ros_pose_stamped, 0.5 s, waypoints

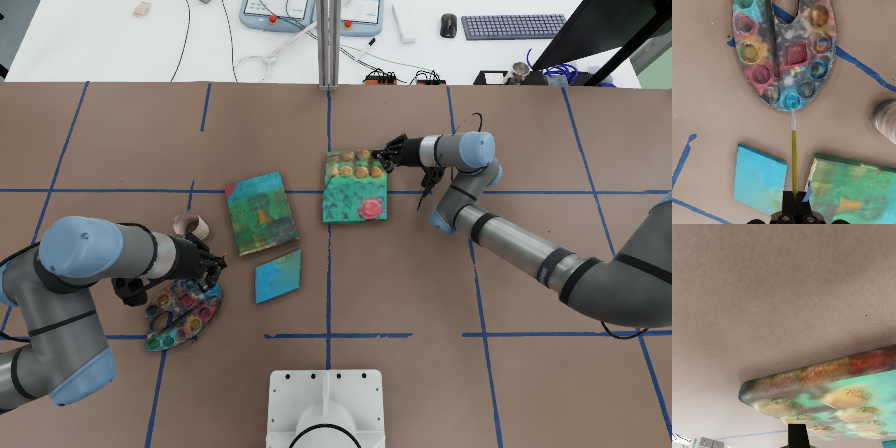R 692 -144 46, 38 63 -67, -86 52 0, 0. L 347 238 150, 14 -24 -96, 87 49 1, 5. Camera 194 -4 829, 34 -2 -94, -1 -100 2
right_pose: {position: {x: 0.6921, y: -0.1443, z: 0.0461}, orientation: {x: -0.449, y: 0.796, z: 0.199, w: 0.353}}
right_gripper: {position: 0.0000}
left_pose: {position: {x: 0.3470, y: 0.2382, z: 0.1503}, orientation: {x: 0.501, y: 0.854, z: -0.068, w: 0.122}}
left_gripper: {position: 0.0047}

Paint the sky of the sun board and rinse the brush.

right_pose: {position: {x: 0.6905, y: -0.1409, z: 0.0338}, orientation: {x: -0.451, y: 0.795, z: 0.201, w: 0.353}}
right_gripper: {position: 0.0002}
left_pose: {position: {x: 0.3472, y: 0.2357, z: 0.1150}, orientation: {x: 0.501, y: 0.854, z: -0.068, w: 0.122}}
left_gripper: {position: 0.0000}
